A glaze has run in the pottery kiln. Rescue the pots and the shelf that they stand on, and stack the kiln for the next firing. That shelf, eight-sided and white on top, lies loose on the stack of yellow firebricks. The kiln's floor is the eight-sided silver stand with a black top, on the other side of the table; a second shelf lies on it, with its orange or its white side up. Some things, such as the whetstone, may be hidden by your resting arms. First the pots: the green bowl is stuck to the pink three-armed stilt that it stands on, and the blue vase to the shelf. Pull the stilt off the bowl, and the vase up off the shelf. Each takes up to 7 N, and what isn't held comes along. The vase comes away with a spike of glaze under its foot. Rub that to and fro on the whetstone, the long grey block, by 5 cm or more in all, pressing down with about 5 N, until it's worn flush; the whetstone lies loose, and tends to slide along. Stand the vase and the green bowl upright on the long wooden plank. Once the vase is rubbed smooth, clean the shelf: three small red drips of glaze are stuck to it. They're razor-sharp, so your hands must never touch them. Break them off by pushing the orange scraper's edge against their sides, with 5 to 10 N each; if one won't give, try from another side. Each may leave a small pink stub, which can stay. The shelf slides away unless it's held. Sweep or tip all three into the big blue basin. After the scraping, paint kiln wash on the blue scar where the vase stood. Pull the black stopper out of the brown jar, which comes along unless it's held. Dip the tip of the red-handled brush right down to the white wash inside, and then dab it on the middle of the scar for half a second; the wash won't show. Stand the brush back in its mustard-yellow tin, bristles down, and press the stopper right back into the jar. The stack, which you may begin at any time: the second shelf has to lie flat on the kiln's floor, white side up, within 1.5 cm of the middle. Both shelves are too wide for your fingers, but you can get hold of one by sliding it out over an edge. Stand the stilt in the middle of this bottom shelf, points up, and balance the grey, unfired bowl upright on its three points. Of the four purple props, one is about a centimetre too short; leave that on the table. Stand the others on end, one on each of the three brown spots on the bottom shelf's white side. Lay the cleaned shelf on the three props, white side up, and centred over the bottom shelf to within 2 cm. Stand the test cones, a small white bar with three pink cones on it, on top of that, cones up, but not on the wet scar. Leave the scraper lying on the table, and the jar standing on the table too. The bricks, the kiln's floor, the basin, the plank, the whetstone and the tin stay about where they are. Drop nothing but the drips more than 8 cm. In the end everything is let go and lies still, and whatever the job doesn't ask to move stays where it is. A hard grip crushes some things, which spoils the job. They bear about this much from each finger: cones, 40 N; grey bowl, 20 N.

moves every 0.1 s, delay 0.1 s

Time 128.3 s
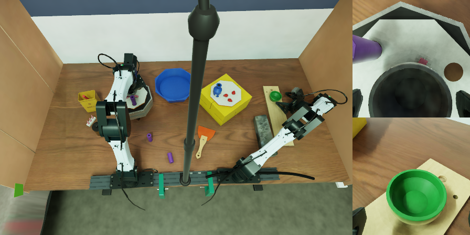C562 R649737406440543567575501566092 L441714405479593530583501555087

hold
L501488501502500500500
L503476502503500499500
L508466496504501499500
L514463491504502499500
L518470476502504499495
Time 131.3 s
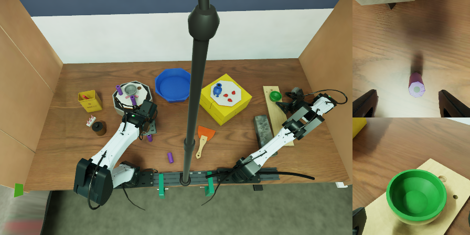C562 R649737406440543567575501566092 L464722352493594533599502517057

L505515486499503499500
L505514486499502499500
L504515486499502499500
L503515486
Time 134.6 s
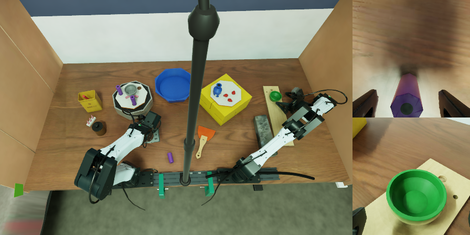C562 R649737406440543567575501566092 L467739350496594533599500513057

L497504501500501500500
L497504501
L497503500
L497501501
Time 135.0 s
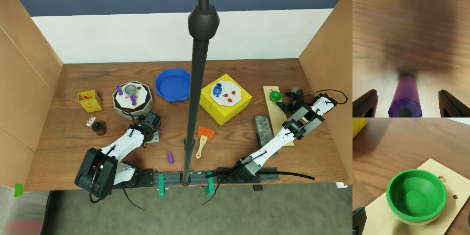C562 R649737406440543567575501566092 L467740350496594533599500512057

L497501501
L497501501
L498501500
hold
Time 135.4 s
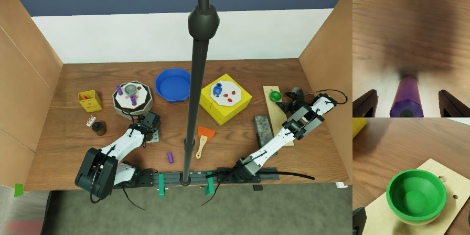C562 R649737406440543567575501566092 L466740351496594533599500512057

hold
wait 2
L500501500499499501460
L500500500499499501460
L500499501500499500473
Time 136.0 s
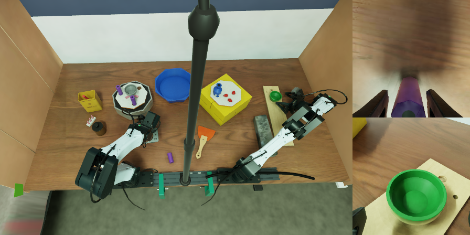C562 R649737406440543567575501566092 L466741350496595532599500512023

L500498501500499500486
L500499501500499500486
L500498501500499500486
L500498501
L500498501
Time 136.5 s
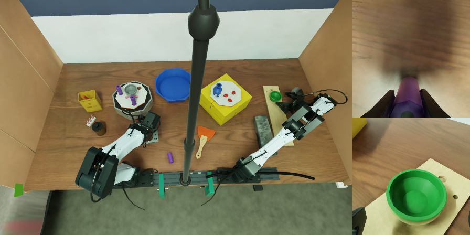C562 R649737406440543567575501566092 L466741350496595532599500513023

L500498501
L500498502
L501498502
L501498502
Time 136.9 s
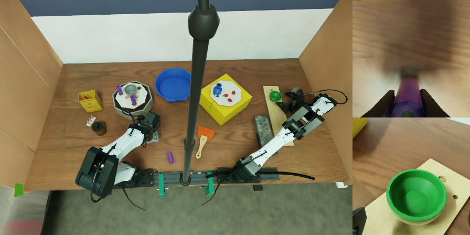C562 R649737406440543567575501566092 L466741350495595532599500513023

L501499502
L501499502
L500499501
L500498501
L500499501
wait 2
L502484505503501499490
L504470508505501498490
L504460509506501498490
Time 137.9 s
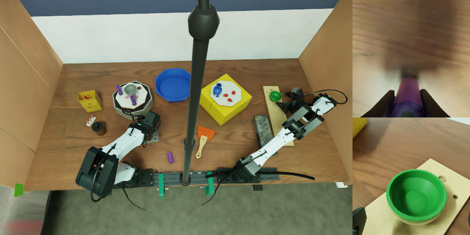C562 R649737406440543567575501566092 L466738350495595531599501513023

L503460508506500498490
L503464521501504500490
L505466536498507502490
L508465549497512502490
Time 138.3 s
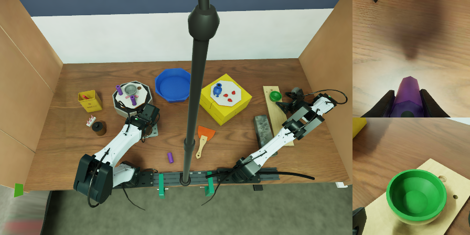C562 R649737406440543567575501566092 L467724357495594534599501513023

L509467549496515501490
L509467550497517499490
L509468551497519499490
L507474547498519499490
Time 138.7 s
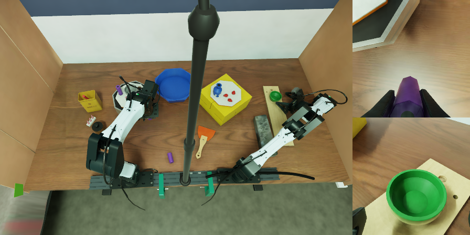C562 R649737406440543567575501566092 L468713374496595530600504502023

L506479542498518498490
L505483536498517498490
L503485537498517498490
L501486539499518498490
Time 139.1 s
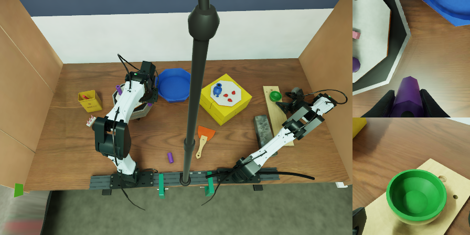C562 R649737406440543567575501566092 L468706388499596528599504488023

L499488539499518497490
L496492538499519497490
L493495539500521497490
L492498535500520497490
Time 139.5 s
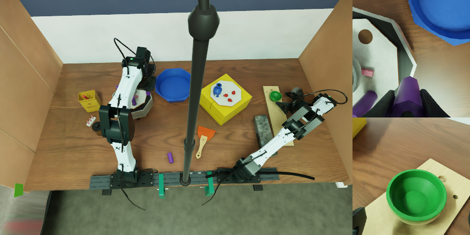C562 R649737406440543567575501566092 L464702402504596527596503474023

L488504532501522497490
L486507528501522496490
L486509524501521496490
L488511516501519496490
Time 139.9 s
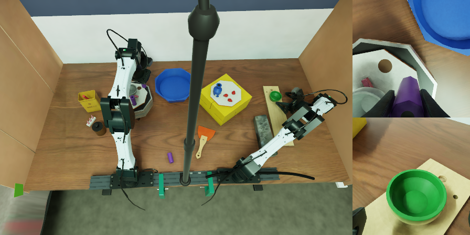C562 R649737406440543567575501566092 L457703412509596526591503458023

L492511510502517496490
L494510507502515496490
L495509507502512496490
L497510506501510496490
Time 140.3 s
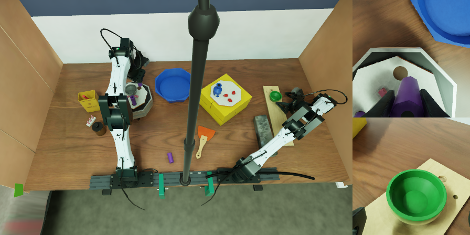C562 R649737406440543567575501566092 L453705414513596526585503448023

L498510505501509496490
L498509505501508496490
L498509505501508496490
L498511505500507496490
